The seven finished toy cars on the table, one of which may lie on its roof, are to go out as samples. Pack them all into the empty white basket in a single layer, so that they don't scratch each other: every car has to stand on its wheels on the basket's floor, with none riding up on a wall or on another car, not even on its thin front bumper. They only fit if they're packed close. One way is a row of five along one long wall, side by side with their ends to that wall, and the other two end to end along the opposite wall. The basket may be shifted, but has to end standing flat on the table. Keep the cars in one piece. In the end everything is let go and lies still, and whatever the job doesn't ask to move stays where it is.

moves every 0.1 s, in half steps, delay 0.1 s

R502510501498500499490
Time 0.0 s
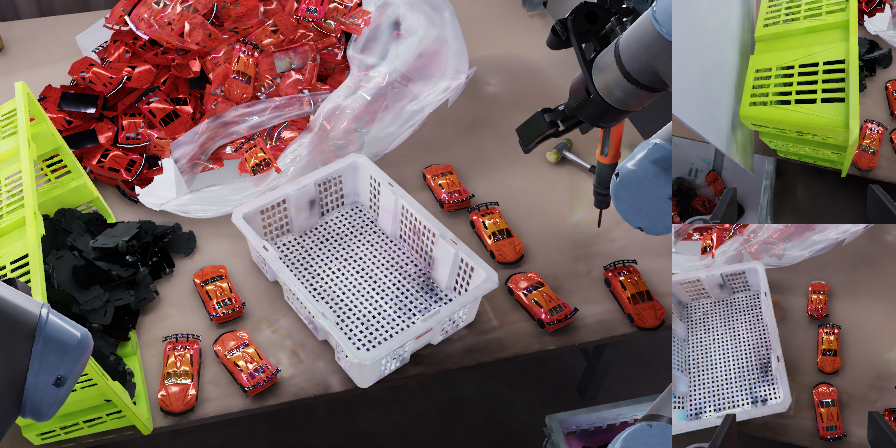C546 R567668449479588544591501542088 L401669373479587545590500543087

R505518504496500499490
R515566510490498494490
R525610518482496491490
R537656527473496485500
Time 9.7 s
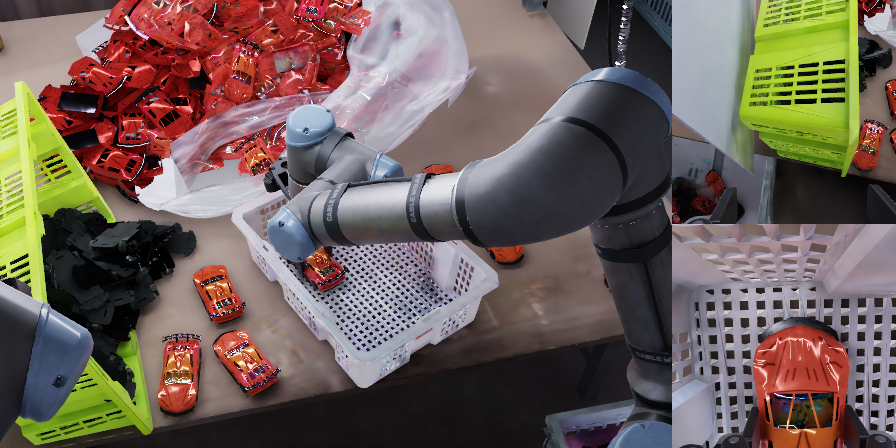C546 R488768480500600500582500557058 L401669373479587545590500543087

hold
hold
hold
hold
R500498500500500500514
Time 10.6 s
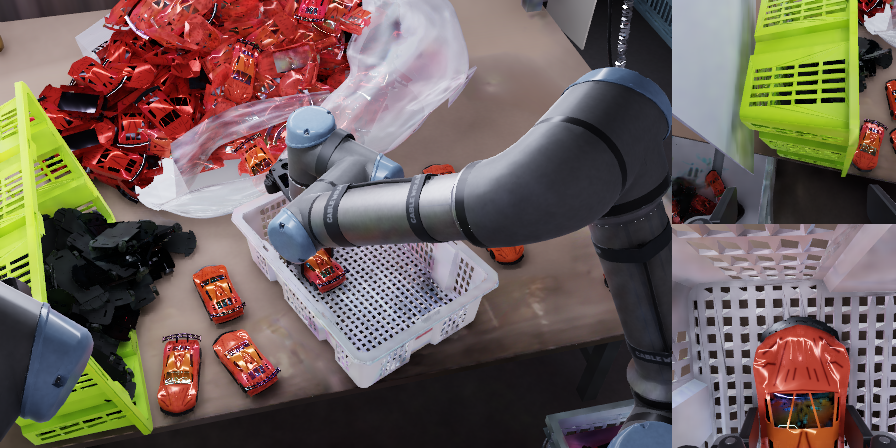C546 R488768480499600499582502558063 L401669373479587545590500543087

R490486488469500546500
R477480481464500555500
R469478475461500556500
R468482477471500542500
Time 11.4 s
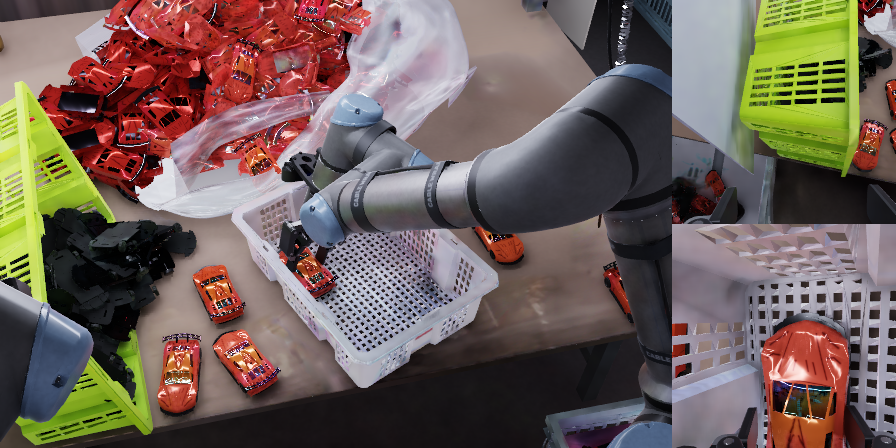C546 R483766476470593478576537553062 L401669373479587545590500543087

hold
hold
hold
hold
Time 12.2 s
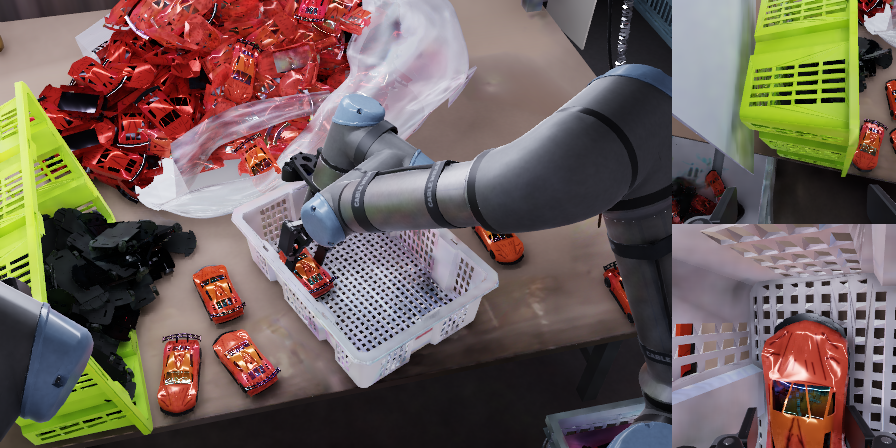C546 R483765476469593478576538553075 L401669373479587545590500543087

R511390500503500499500
R506354490507500498500
R486342452514500492500
R468342417521500489500
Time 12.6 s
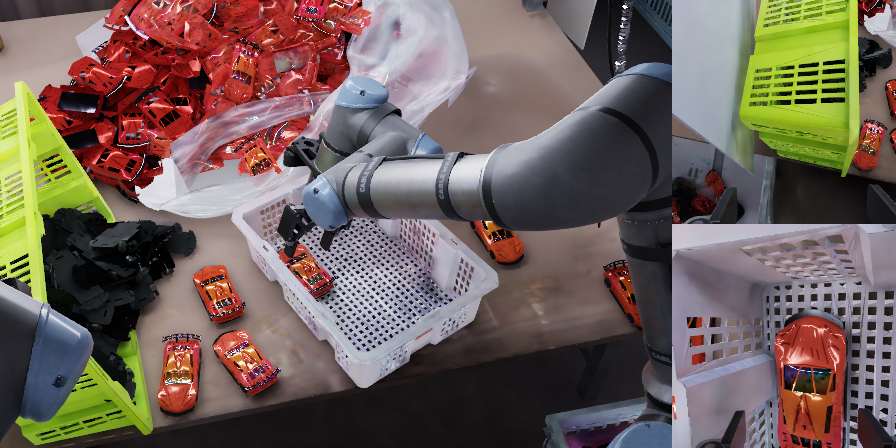C546 R484753475470593479576537554077 L401669373479587545590500543087

R445374376527500485500
R429406344533500481500
R418442323538500480500
R411466309541500477500
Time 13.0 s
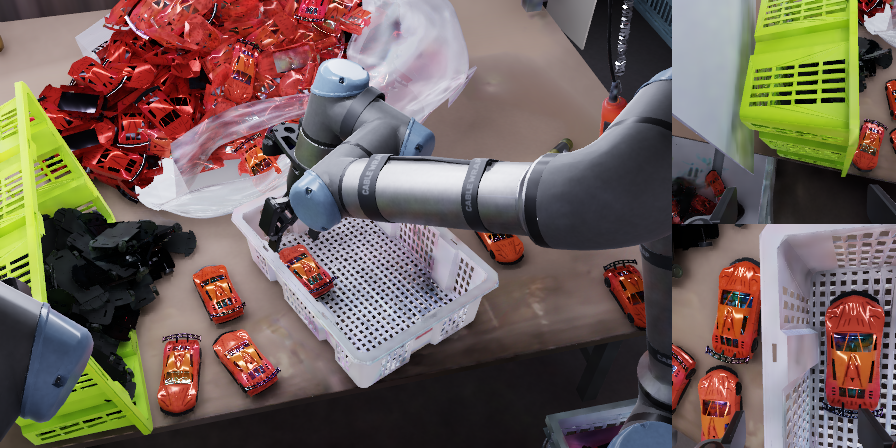C546 R477738460477597490578525557077 L401669373479587545590500543087

R411492309542500480500
R412510312540500479500
R427554350534500483500
R442592383527500487500
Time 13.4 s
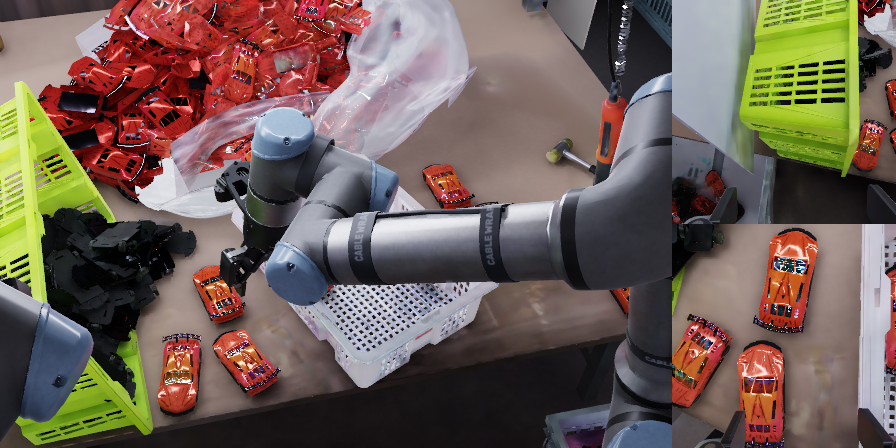C546 R466738438486599506580508560077 L401669373479587545590500543087

R461622429518500492500
R474642462510500495500
R486620482
R492594493
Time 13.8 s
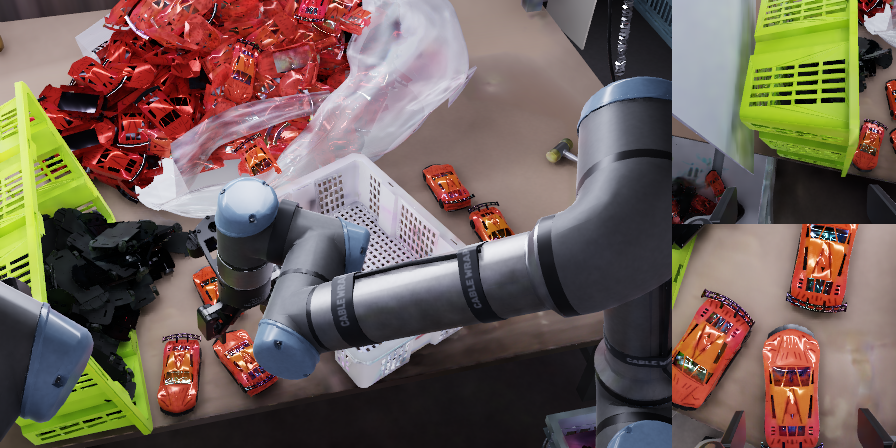C546 R461752430489599513580501560077 L401669373479587545590500543087

R497560497
R499534497
R499518497
R501508498
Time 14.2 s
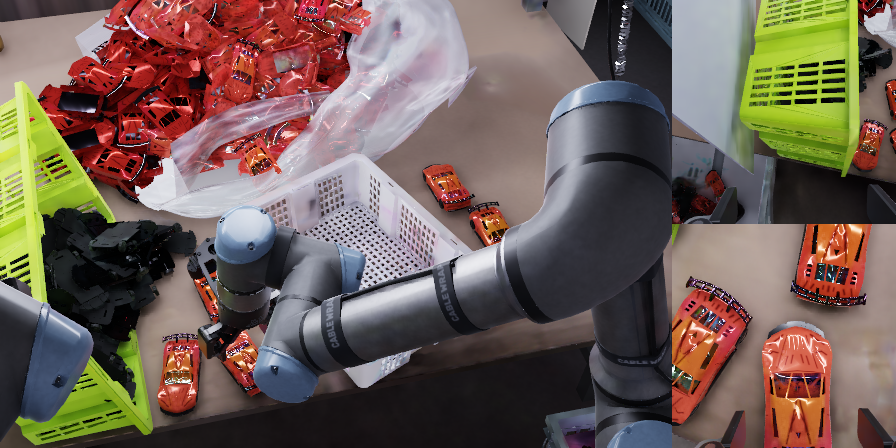C546 R461759430489598513580501560077 L401669373479587545590500543087

hold
hold
hold
hold
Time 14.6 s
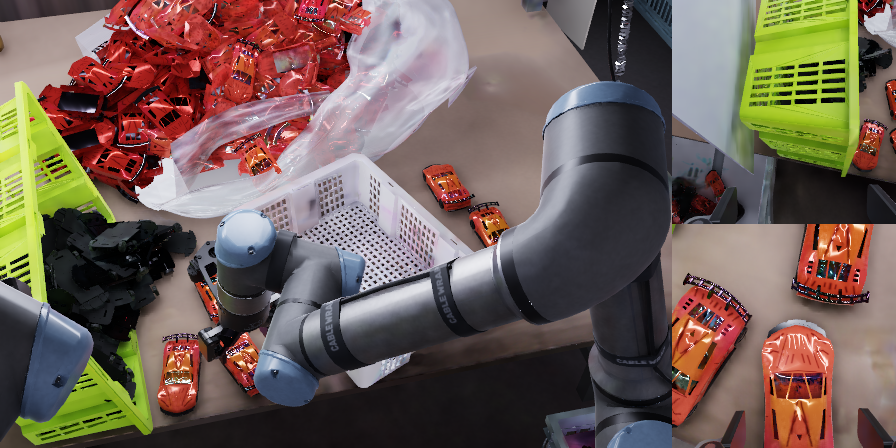C546 R461760429490599514580500560077 L401669373479587545590500543087

hold
hold
hold
R497496501
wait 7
R500506500
R500512500500502500500
R500528500
R500546500500504500500
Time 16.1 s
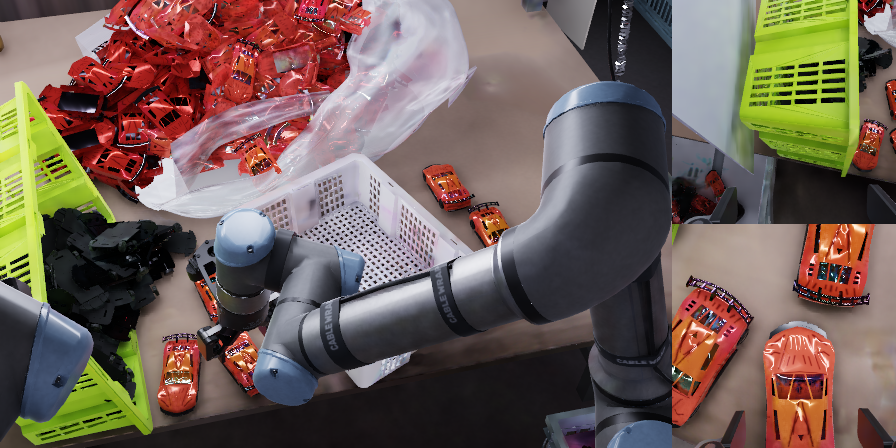C546 R461760430489598514580501560077 L401669373479587545590500543087

R500556500
R499560502
R499550502
R501538503
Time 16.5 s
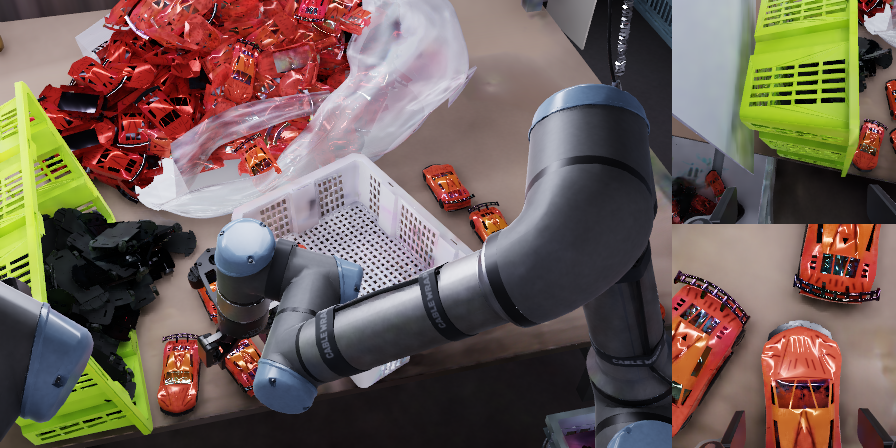C546 R460766430489598514581501559077 L401669373479587545590500543087

R502526501
R504516501
R504510501
R504506501
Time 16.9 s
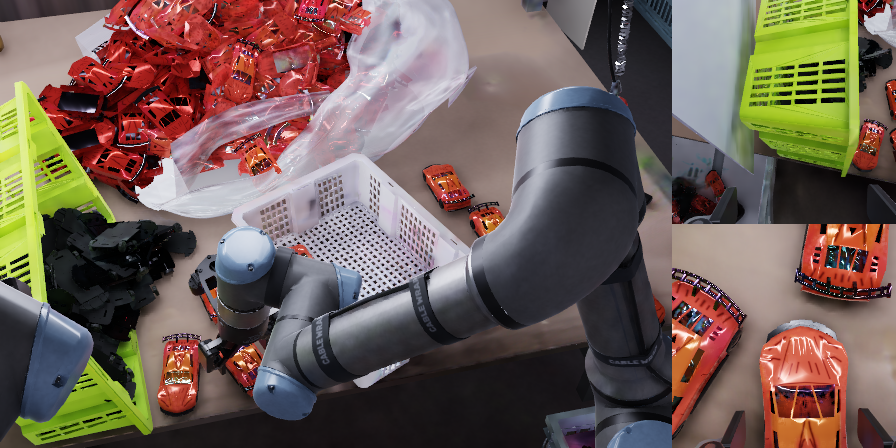C546 R460769430489598514581501559077 L401669373479587545590500543087

R504504501
R502504501
hold
hold
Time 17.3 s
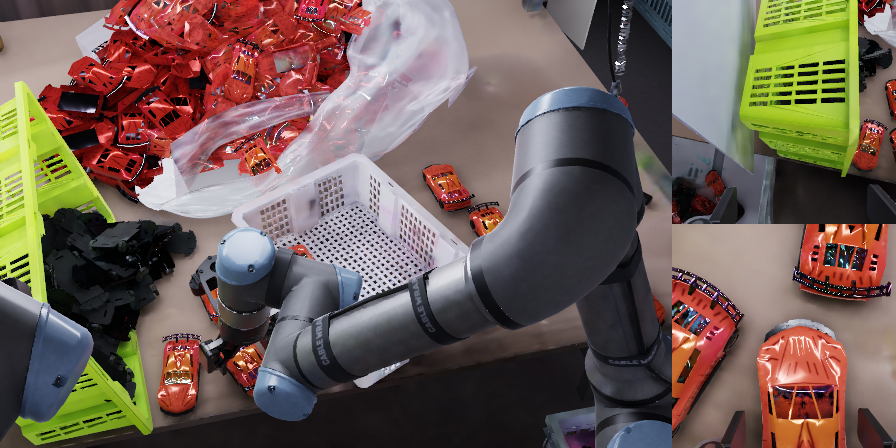C546 R460769430489598514581501559077 L401669373479587545590500543087

hold
hold
hold
R501498498500500500460
R501498498500500500460
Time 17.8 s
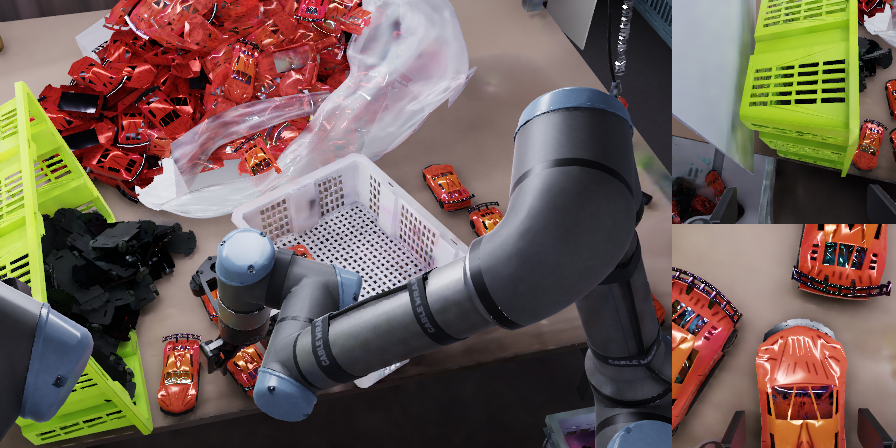C546 R460769430489598514581500559077 L401669373479587545590500543087

R501498498500500500460
hold
R501486498500500500466
R501468496500500500472
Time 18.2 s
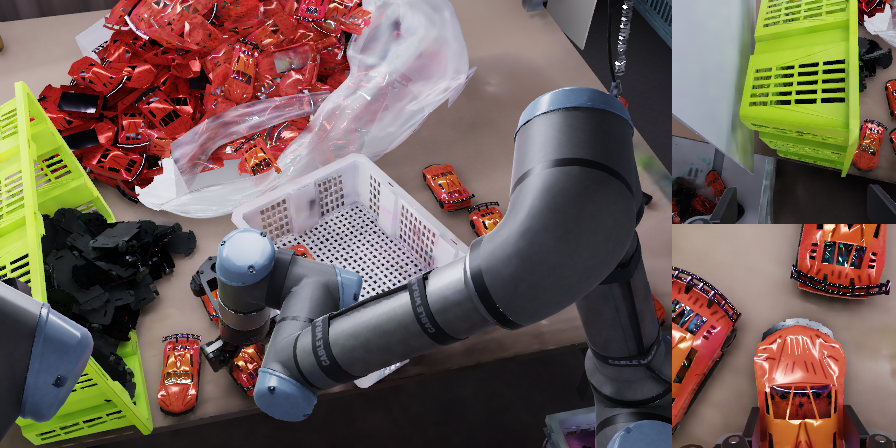C546 R461769430490598514581500559058 L401669373479587545590500543087

R502430494500500500472
R503396493500500500472
R520360499
R536338505
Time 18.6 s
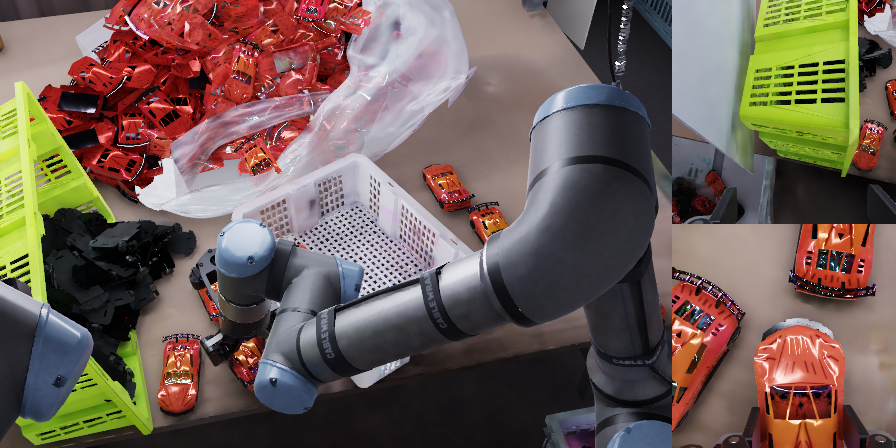C546 R462761429490599514581500559058 L401669373479587545590500543087

R571336521
R599342538
R634378554
R659410565
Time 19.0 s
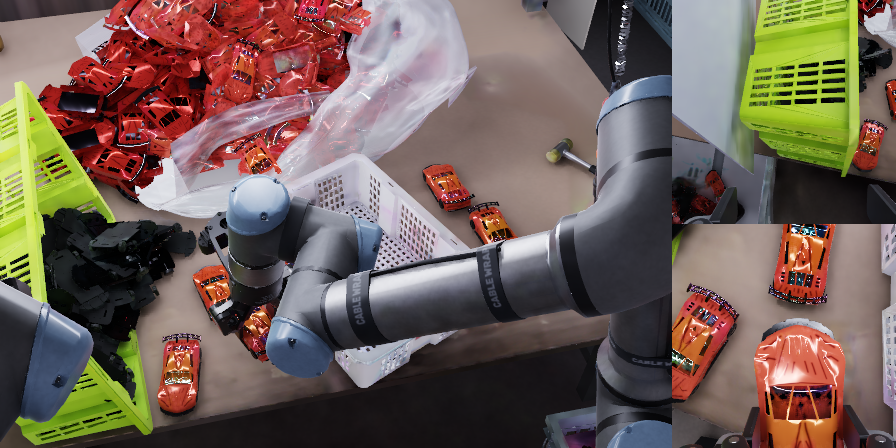C546 R470742432490598514581500559058 L401669373479587545590500543087

R682446574
R693468578
R691480578500502500490
R683486575
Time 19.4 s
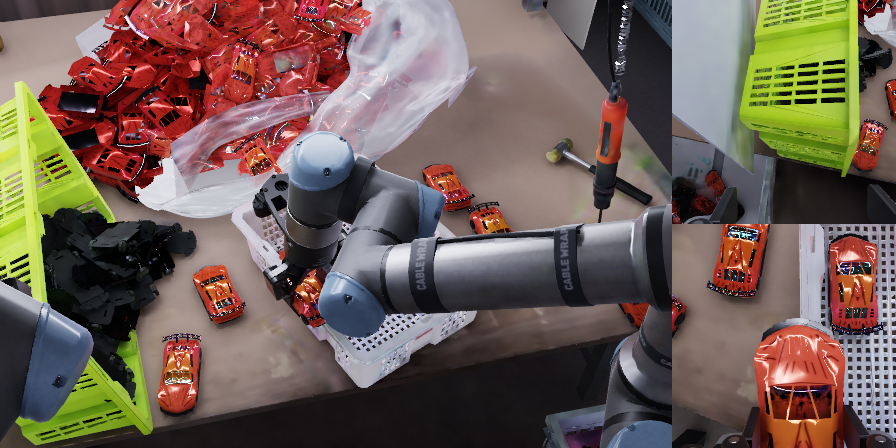C546 R492735441490598514581500559058 L401669373479587545590500543087

R643490557
R606492541
R565496525
R535498514
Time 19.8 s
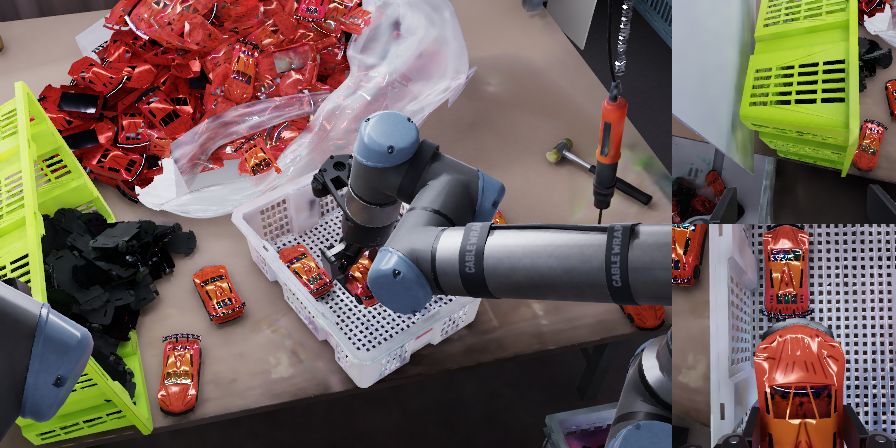C546 R508734448490598514581500558058 L401669373479587545590500543087

R519498507
R509498504
R504498501
hold
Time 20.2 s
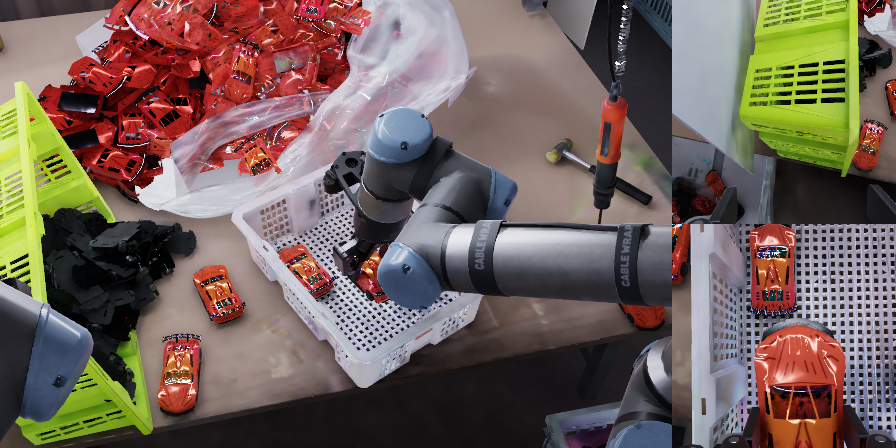C546 R510734449490598514581500558058 L401669373479587545590500543087

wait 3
R500512500
R500522500
R500560500
R502596501
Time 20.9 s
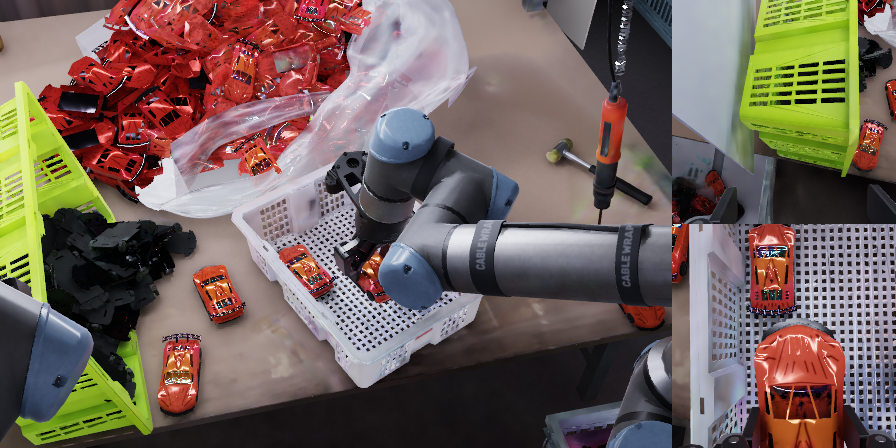C546 R511735449490598514581500558058 L401669373479587545590500543087

R502628501
R502650501
R502646501
R500638500
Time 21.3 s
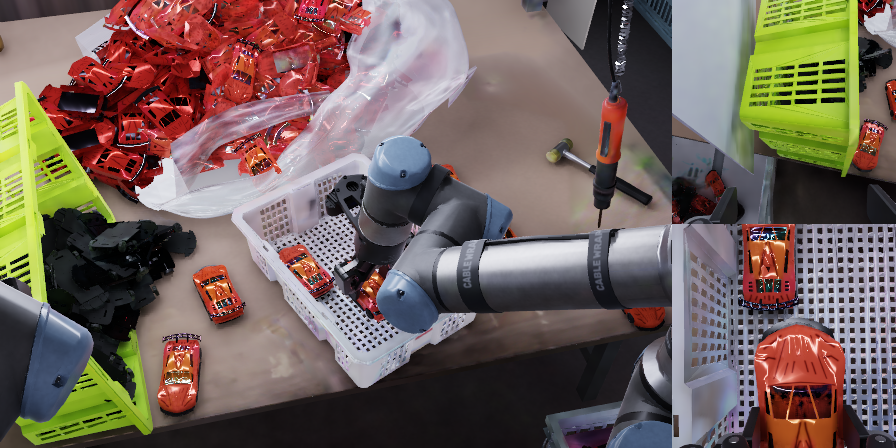C546 R511750449490598514581500558058 L401669373479587545590500543087

R500616500
R501596498
R501570498
R501548498
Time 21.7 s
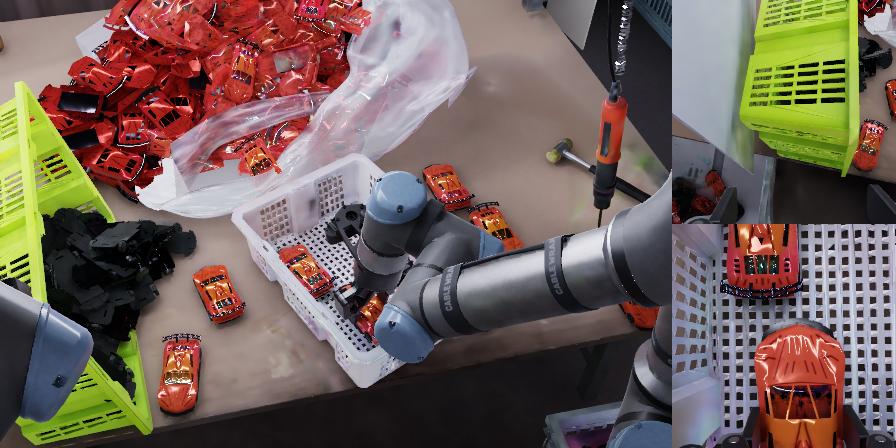C546 R511764449490598514581500558058 L401669373479587545590500543087

R500530500
R500518500
R500510500
R500506500
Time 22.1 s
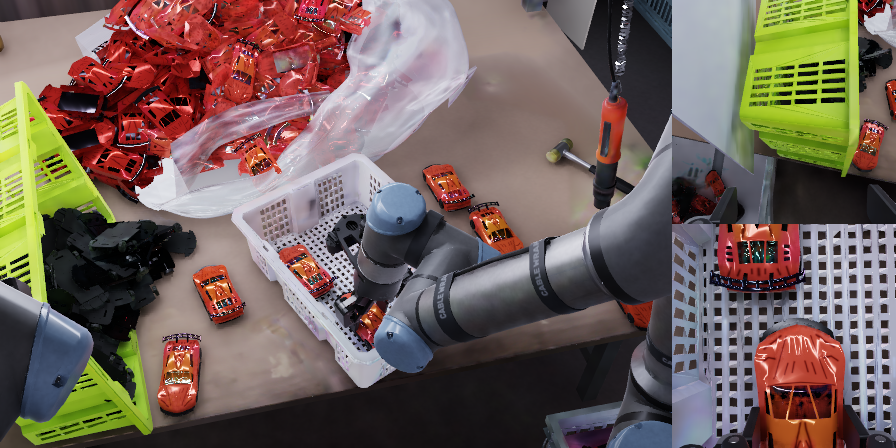C546 R511767449490598514581500558058 L401669373479587545590500543087

hold
hold
hold
R500500500500502500514
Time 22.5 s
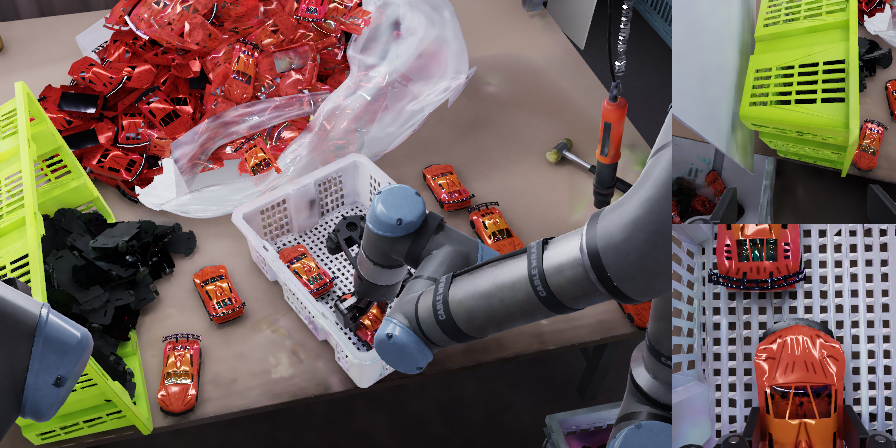C546 R511767449490598514581500558058 L401669373479587545590500543087

R500498500500502500505
R501498498489500500505
R500498496477500500505
R495496492457498511500
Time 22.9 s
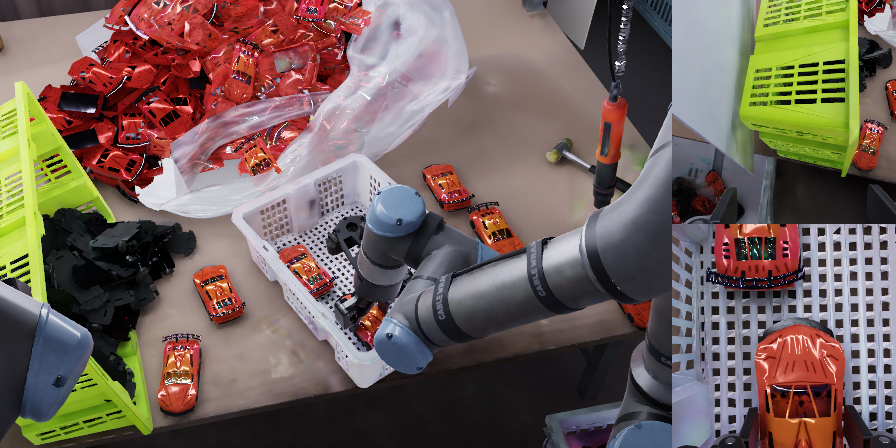C546 R511768449490599512582501558063 L401669373479587545590500543087

R490492488440496522500
R477488481440496535500
R464482476444496545500
R464482477460498538500
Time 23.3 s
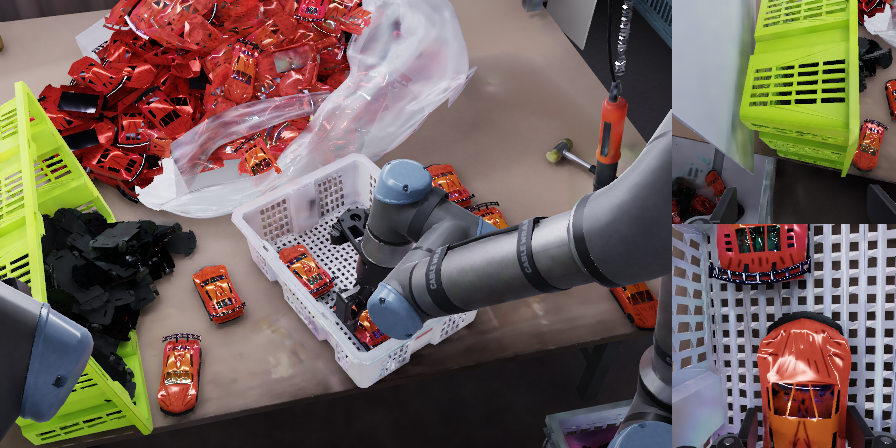C546 R509767447481598489580522556062 L401669373479587545590500543087

R467486481474498529500
R475490488487498518500
R483494494494500510500
R491496496
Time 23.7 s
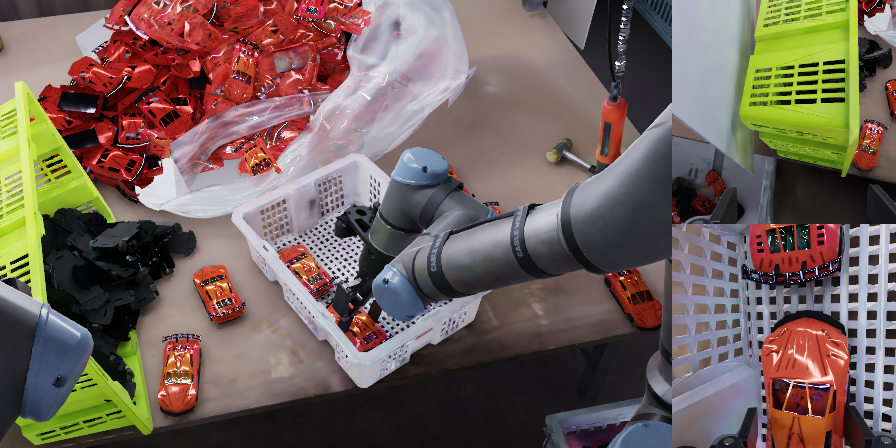C546 R506766444470593478576537553062 L401669373479587545590500543087

R496496499
R498498499
hold
hold
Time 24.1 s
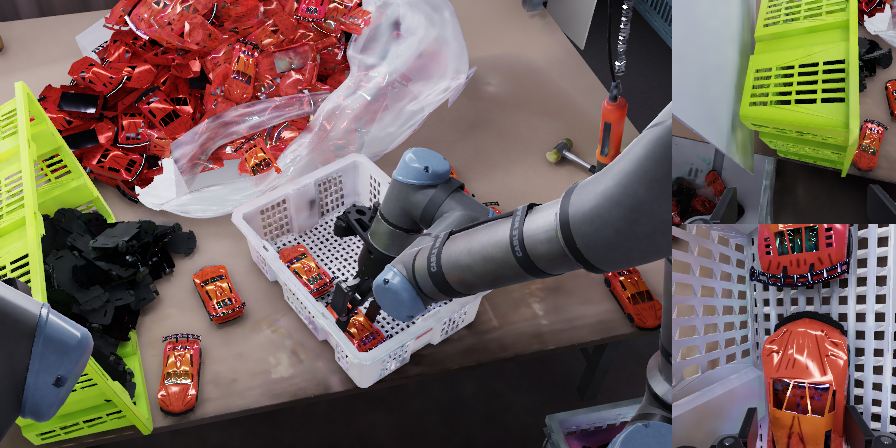C546 R505766444469592478576538553062 L401669373479587545590500543087

hold
R502496501500500500507
R502494501500500500507
R507470505500500500507
R510448508500498500507
R506408513503500499500
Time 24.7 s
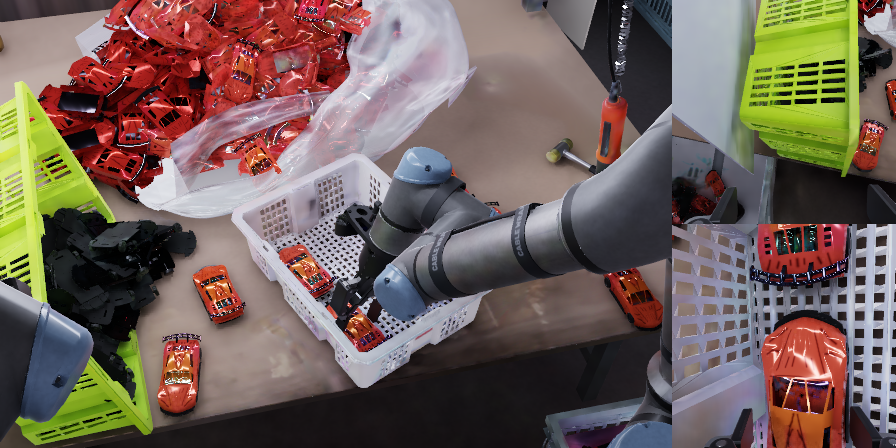C546 R506764444469592478576538553069 L401669373479587545590500543087

R501374520
R467358526512506496500
R435352531520510493500
R393370534528514489500
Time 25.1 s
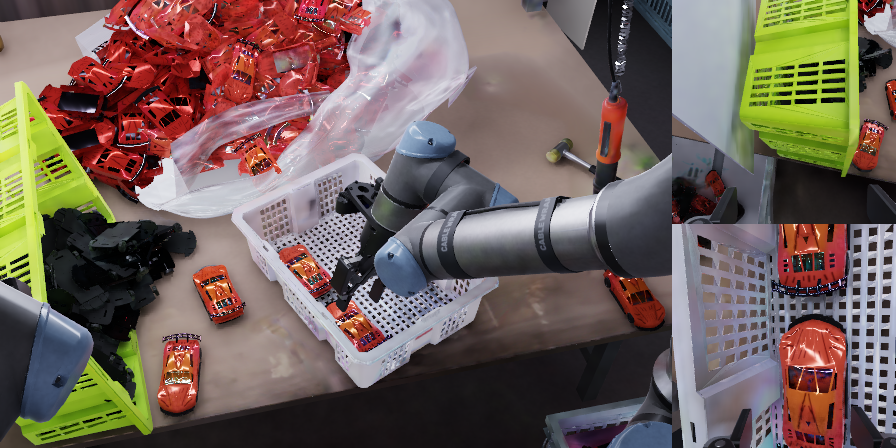C546 R504750447470593481577536553069 L401669373479587545590500543087

R360390536535518488500
R332422541539520487500
R314450544544522487500
R302476546546524486500
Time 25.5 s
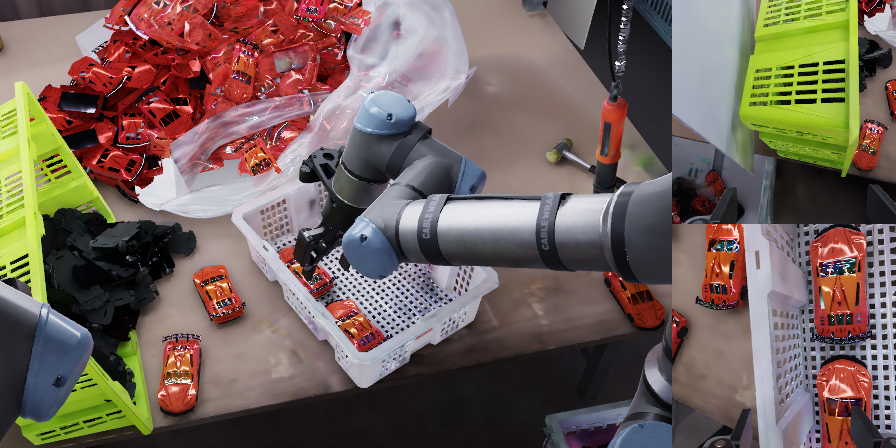C546 R488738452474596497583524551069 L401669373479587545590500543087

R298494547548524486500
R300518545546524486500
R307540544546522488500
R337570538537518488500
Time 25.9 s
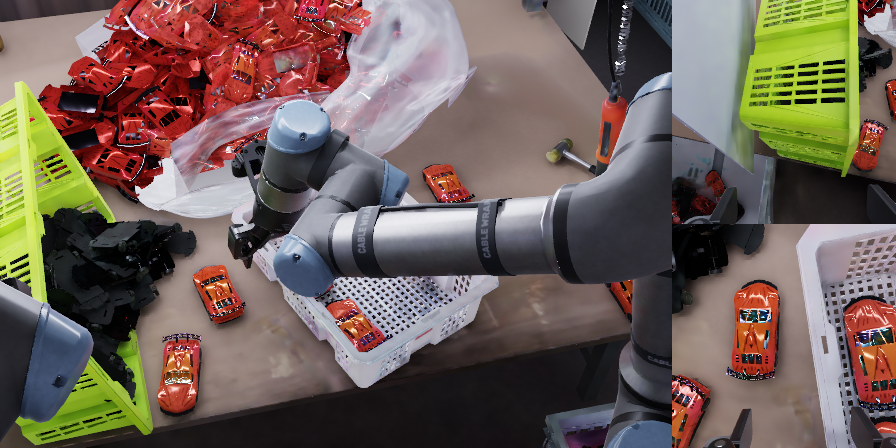C546 R464738458481597518588509546069 L401669373479587545590500543087

R369596535529514492500
R407614531519510495500
R441624526512506496500
R464604521507504498500
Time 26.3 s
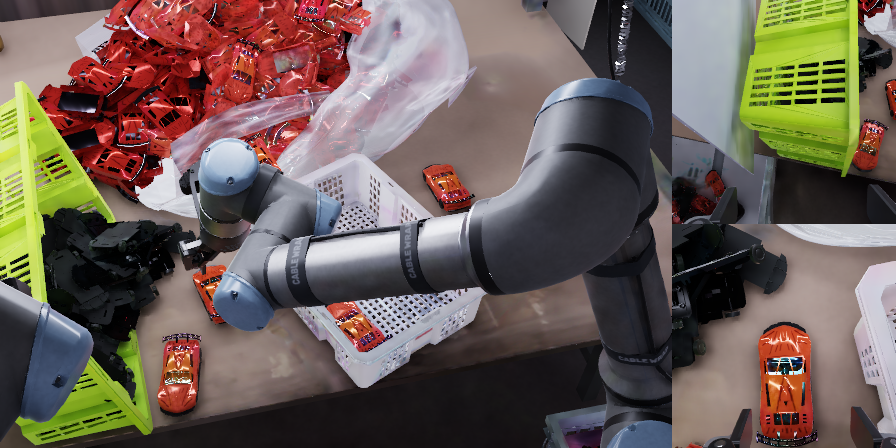C546 R449749462485594529591501541069 L401669373479587545590500543087

R480580514
R488550508
R494530504
R497516501
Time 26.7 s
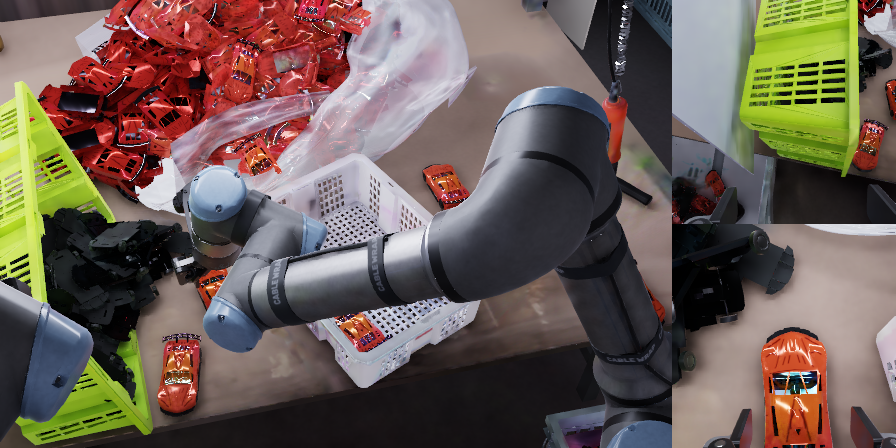C546 R447758464486594531592501540069 L401669373479587545590500543087

R498510499
R500506500
hold
hold
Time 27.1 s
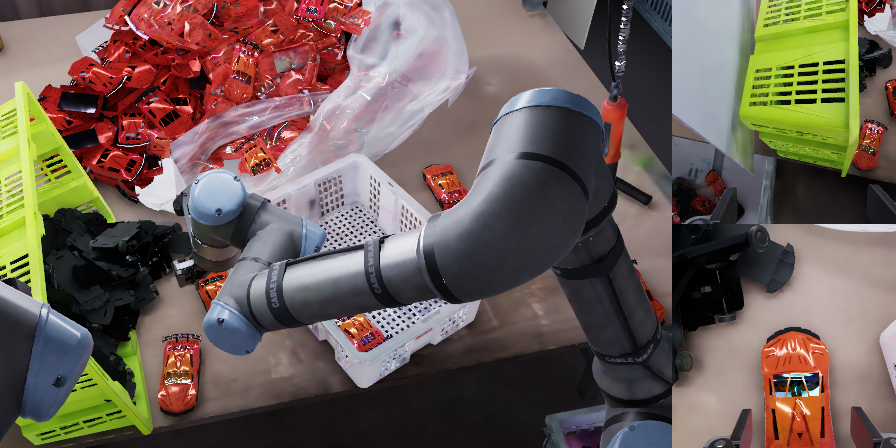C546 R447759464486594531592501540069 L401669373479587545590500543087

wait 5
R497504501500498500500
R497510501
R496528505500496500500
R495542507500494500500
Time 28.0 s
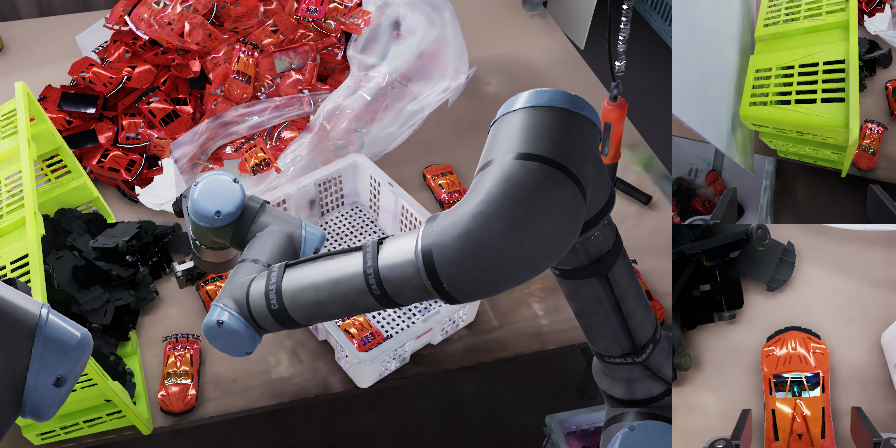C546 R447760464486594531591500541069 L401669373479587545590500543087

R495552509
R496558511
R498548510
R499536508
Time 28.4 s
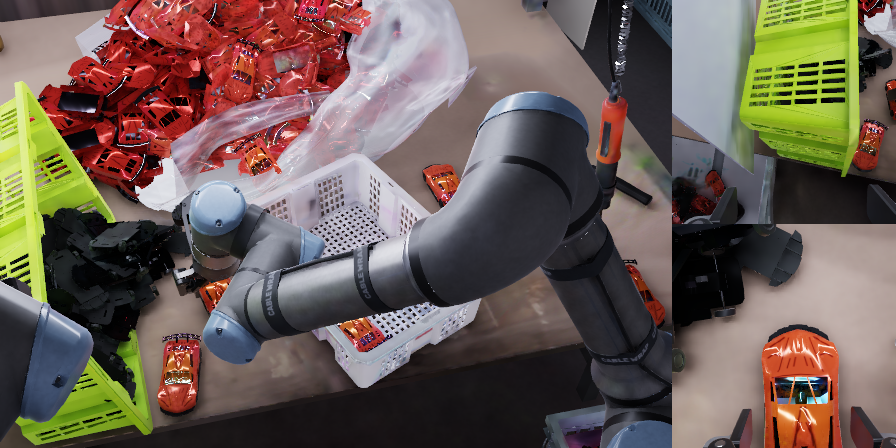C546 R446766464485594531590500543069 L401669373479587545590500543087

R500524506
R500514504
R501506503
R501504503
